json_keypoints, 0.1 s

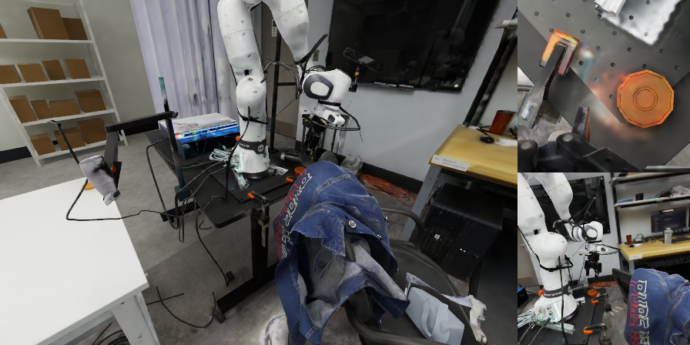R -204 127 125, 25 -21 -94, -67 -74 -1, 88. Camera 512 746 529, -51 -70 -49, -81 59 0
{"arm": {"points": [-234.2, 153.1, 238.5, -168.4, 167.3, 125.5, -240.2, 87.2, 124.8]}}

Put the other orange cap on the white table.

{"arm": {"points": [-253.6, 157.5, 230.9, -189.6, 173.4, 117.0, -261.7, 93.0, 116.5]}}
